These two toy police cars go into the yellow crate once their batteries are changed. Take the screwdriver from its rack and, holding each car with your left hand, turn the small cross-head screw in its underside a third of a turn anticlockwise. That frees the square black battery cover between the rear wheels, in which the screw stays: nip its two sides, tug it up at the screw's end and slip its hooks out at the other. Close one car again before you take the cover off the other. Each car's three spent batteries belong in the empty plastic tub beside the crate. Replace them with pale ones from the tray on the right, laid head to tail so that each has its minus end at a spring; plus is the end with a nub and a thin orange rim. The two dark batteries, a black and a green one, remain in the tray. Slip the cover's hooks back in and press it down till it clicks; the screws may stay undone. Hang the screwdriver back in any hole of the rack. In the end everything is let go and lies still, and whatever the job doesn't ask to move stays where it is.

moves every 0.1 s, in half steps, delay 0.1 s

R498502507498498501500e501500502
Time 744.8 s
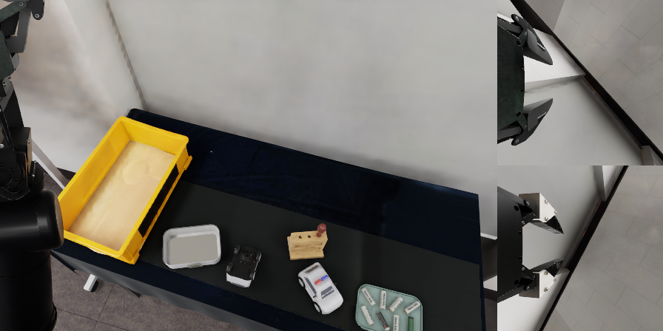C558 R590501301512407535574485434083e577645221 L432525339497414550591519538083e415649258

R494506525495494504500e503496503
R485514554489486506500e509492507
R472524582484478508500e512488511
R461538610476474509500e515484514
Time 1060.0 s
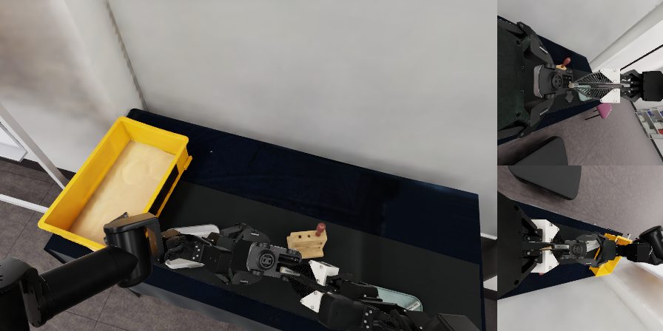C558 R524715313450571550524456587013e603630201 L514718321585553503476543413076e410639271

hold
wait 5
R497508503498502501490
R492516507
R490520508497502499490
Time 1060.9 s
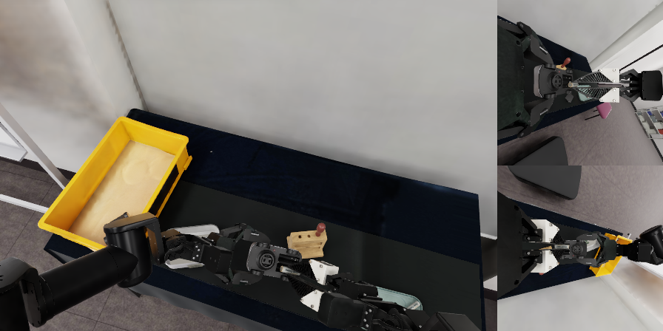C558 R523716314450571549524457587013e603631202 L514718321585553503476543413076e410639271

R492514507
R494508506
R498508505
R499508504
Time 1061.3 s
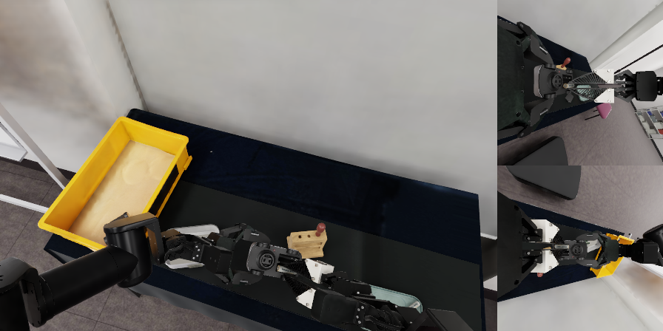C558 R522719315451572549525457587013e601633203 L514718321585553503476543413076e410639271

R499506504
R499502503
hold
R498500501500500500514
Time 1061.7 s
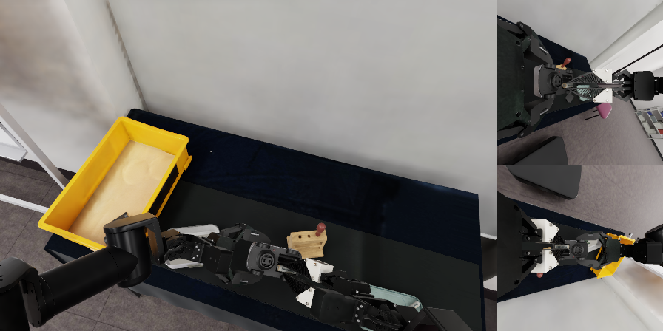C558 R522720316451572549525457587013e601633204 L514718321585553503476543413076e410639271

R498500501500500500507
R500500500500500500505
hold
hold
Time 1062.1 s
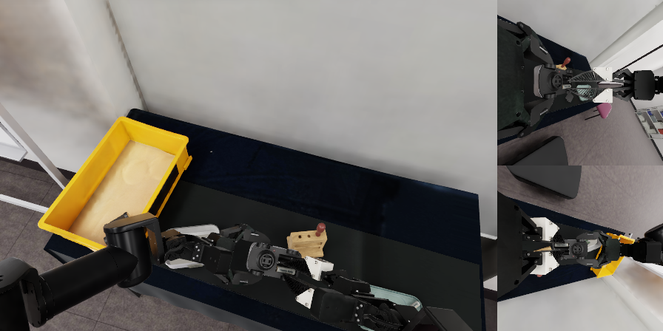C558 R522719316451572549525457587019e601633204 L514719321585553503476543413076e410639271

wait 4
R502492493
R504482488
R505474485500500500510
R509470488500500500510
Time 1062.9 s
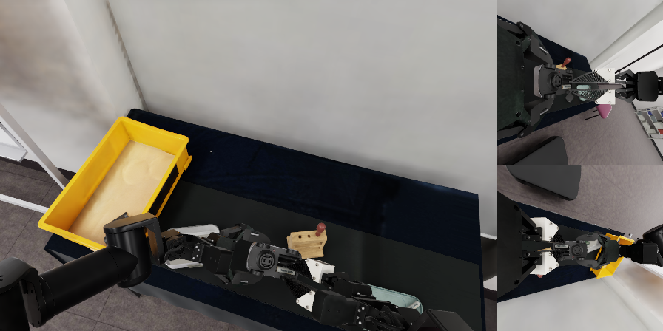C558 R522718314450572549525458587020e602632203 L514718321585553503476543413076e410639271

R508470493502500499509
R507480502
R504490505
R505494507
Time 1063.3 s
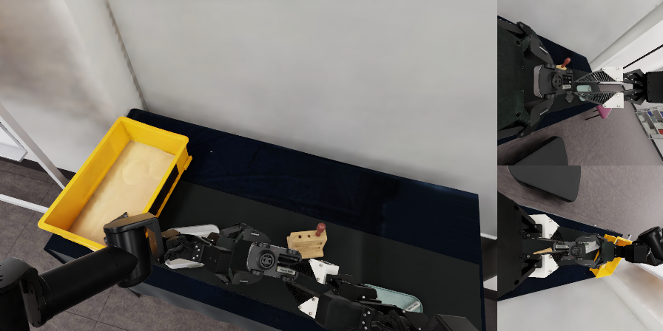C558 R523715312450572548524458587029e604630201 L514718321585553503477543413076e410639271

R505494507
R503494508
R503492508
R502494506
R501496504
hold
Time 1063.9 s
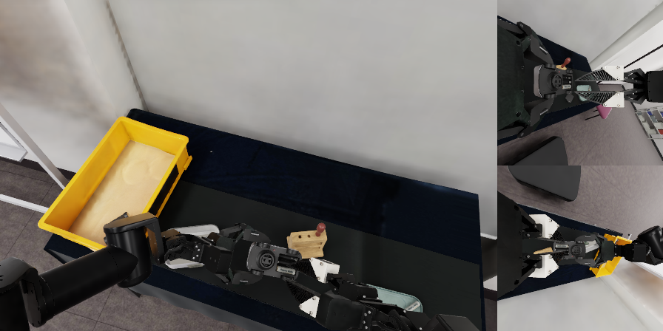C558 R523714312451572549525458587030e604630201 L514718321585553503477543413076e410639271

hold
R508500504499504503500e502498499
R522500509496518506500e504496494
R548508510491534510500e508492487
R566518502487546511500e512488479
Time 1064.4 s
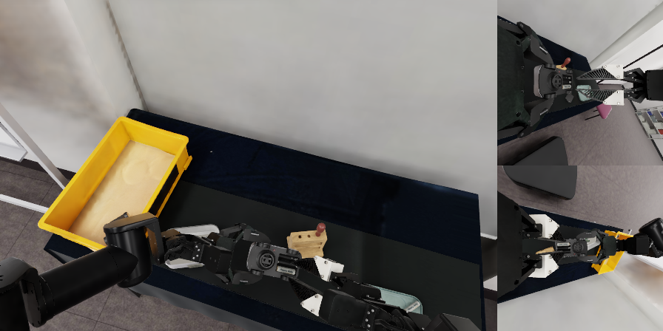C558 R526714314453571552534460585030e604629200 L514718321585553503477543413076e410639271

R584534485484550510500e512486474
R590544466480548505500e513486472
R587548452477544502500e510486475
R565540451480532499500e508488482
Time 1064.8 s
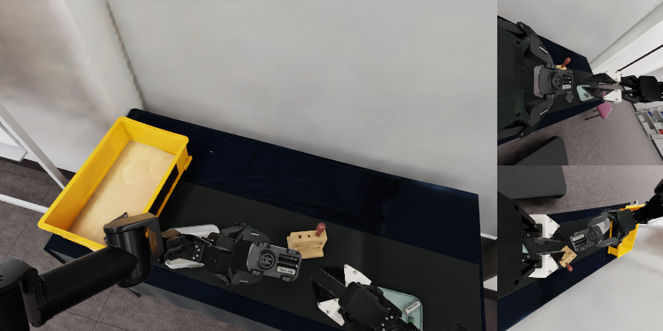C558 R543720311468575557564473572030e607627196 L514718321585553503477543413076e410639271

R540526462489518498500e506492487
R515510482496508499500e502496493
R502504493
hold
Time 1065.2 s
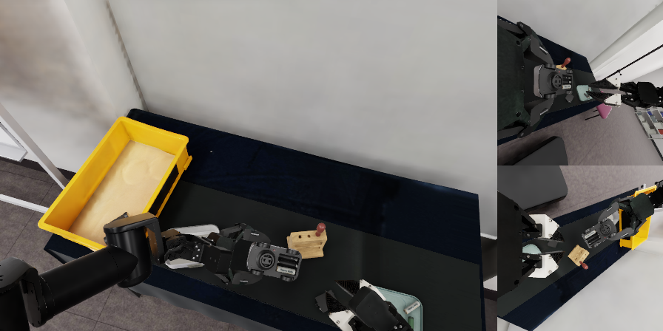C558 R550725305476580555572477565030e608625193 L514718321585553503477543413076e410639271

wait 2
R510506503498504501500e499502503
R544524510494516500500e497506510
R590548519487532498500e492510520
R631564521482546498500e487514530
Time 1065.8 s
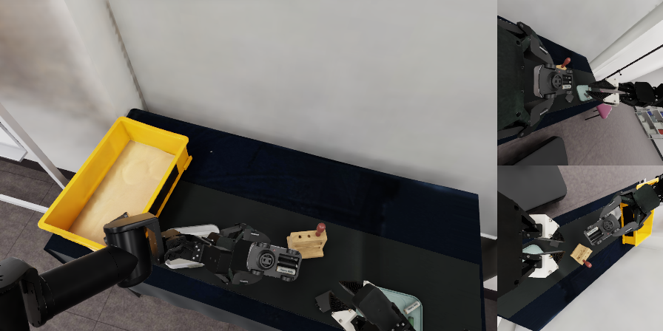C558 R556728305479582554577480560030e607626195 L514718321585553503476543413076e410639271

R650570516478556499500e486516537
R656576497472564499500e482518545
R641574479469566503500e480518550
R614564463469564507500e478514550
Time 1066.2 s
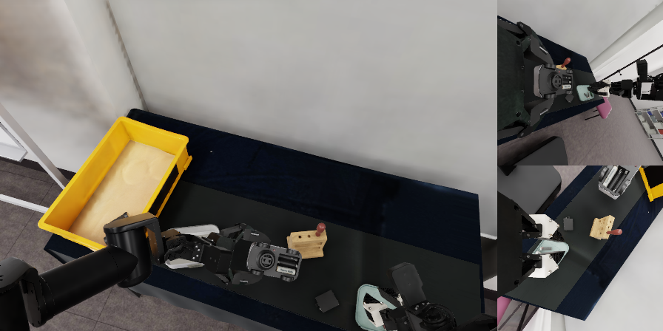C558 R584743304499591542595488528030e604629202 L514718321585553503476543413076e410639271

R588554454469558509500e479512548
R557542450472552510500e479510543
R529528456477542512500e482506538
R511518466483530510500e485504531
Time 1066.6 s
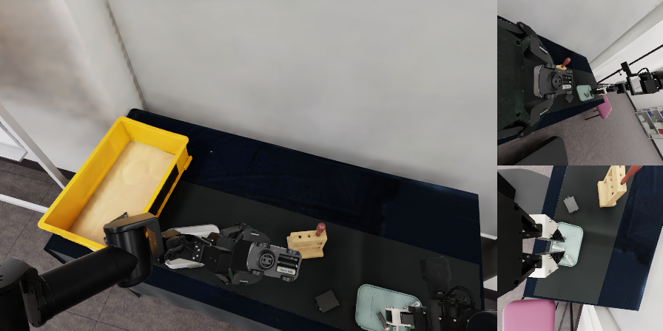C558 R598754294505598521599497490030e600631210 L514718321585553503476543413076e410639271

R507508483489518506500e491502522
R499502498495508504500e494500513
hold
R499498504
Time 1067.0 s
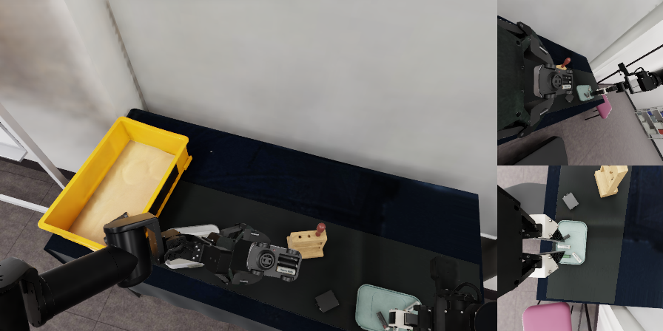C558 R599756290503599513598500479030e599632213 L514718321585553503476543413076e410639271

hold
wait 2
R498512501500504500500
R500522500500508500500
R499526498500510500500
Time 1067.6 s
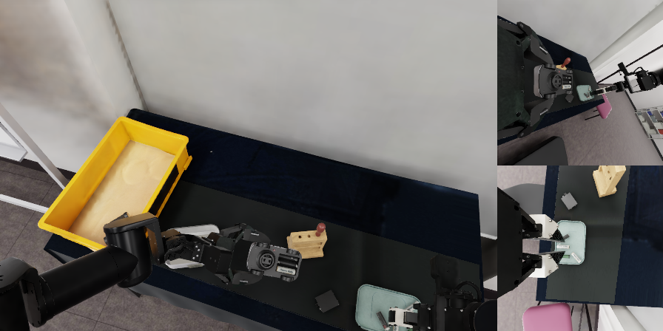C558 R599757291503599514597500477030e598632214 L514718321585553503476543413076e410639271

R501520496499506498500
R501518496
R499518498
R500520494
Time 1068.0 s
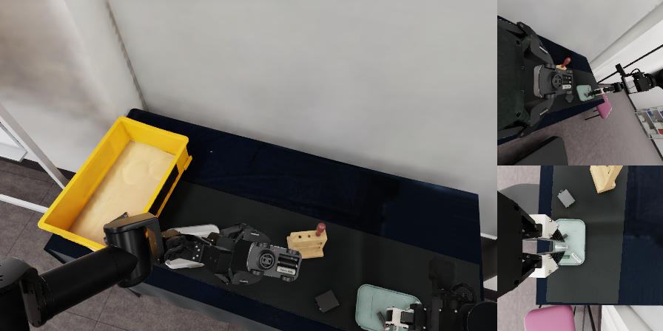C558 R599760291504599514597500474030e596634215 L514718321585553503476543413076e410639271

R499516496
R501512497
R501510497
R502508499
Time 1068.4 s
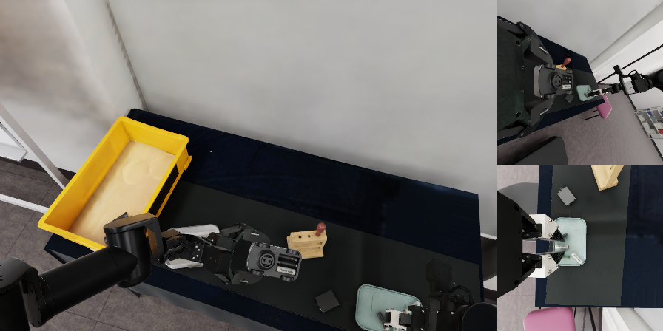C558 R599763290504599513597500474030e595635215 L514718321585553503476543413076e410639271

R499506498500500500471
R500504500500500500471
R500502500500500500478
R501502497500500500489
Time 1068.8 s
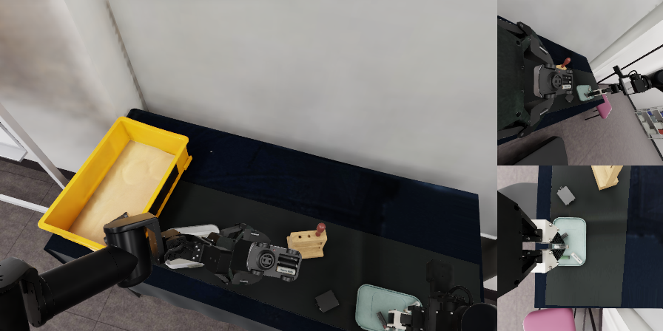C558 R599764291503599514596500474013e595635216 L514718321585553503476543413076e410639271

R501502497500500500489
R501502497500500500489
R501490496
R501478497
R502470499
R503468503
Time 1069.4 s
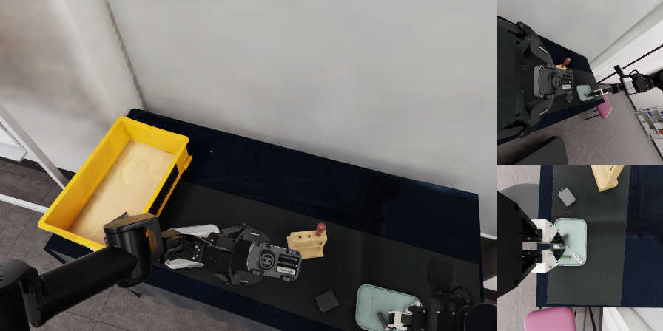C558 R599761290503599513596500474013e596634215 L514718321585553503476543413076e410639271

R503480501
R503492501
hold
hold
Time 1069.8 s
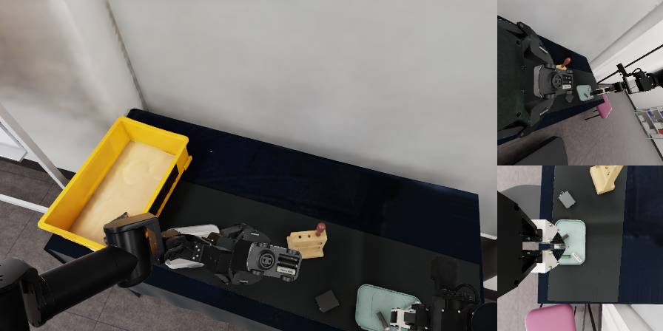C558 R599758290503599514596500474013e597633213 L514718321585553503476543413076e410639271

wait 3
R497498503e499500498
R489496517506502500490e501502491
R474490535514504504490e504502482
R461484546521506505490e506504470
R454478548524510506490e510504462
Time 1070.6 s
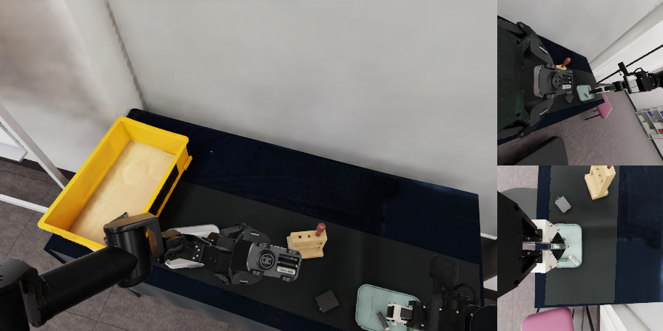C558 R596756296503598520596503471013e598634211 L514718321585553503476543413076e410639271

R441468549526512508490e510504456
R435460544527516510490e510502452
R427454533526520514490e511500447
R425448516523522517490e512498445
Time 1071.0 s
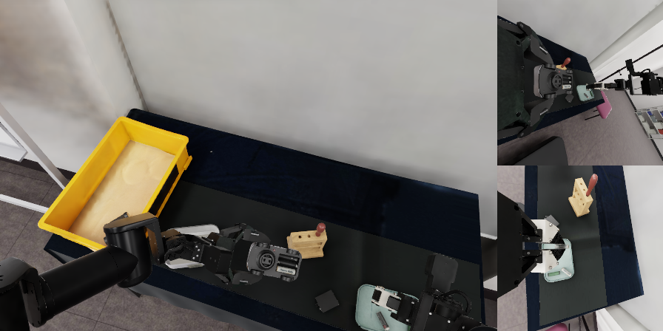C558 R585748307500592539591516462013e600634203 L514718321585553503476543413076e410639271

R428446500518526521490e511494443
R431446486514528522490e510492445
R438448475510530522490e511488447
R441454459504530522490e510486452
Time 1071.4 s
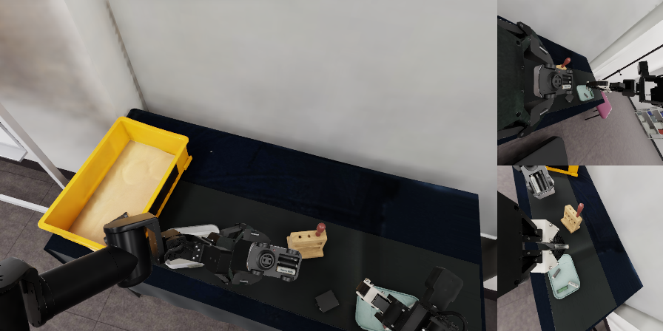C558 R572736308496586551578534448013e602633192 L514718321585553503476543413076e410639271

R446462449499528522490e510486456
R452470443497526520490e509486459
R460478442494524519490e507486466
R468486446493518515490e505488473
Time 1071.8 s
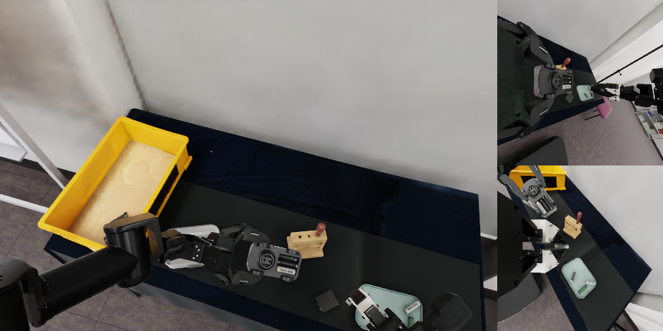C558 R563728300494585552560544433013e604630185 L514718321585553503476543413076e410639271

R476492456493514511490e504490482
R486494473496508506490e502494489
R492498488e501498496
R497502497
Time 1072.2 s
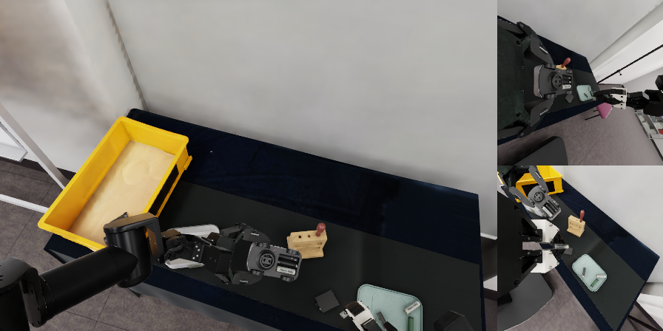C558 R559726293493587549551545427013e605628181 L514718321585553503476543413076e410639271

hold
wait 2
R498498507501504502490e497506503
R490492527503514508490e487520511
R478486550505526513490e473538525
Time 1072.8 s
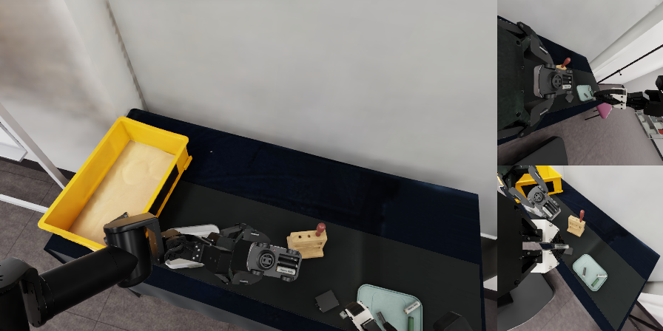C558 R559726294493587549549546426013e604630182 L514718321585553503476543413076e410639271

R461480569505536520490e458556538
R441474574503542527490e444564552
R426470573500544530490e435566561
R411468566497542533490e429560570
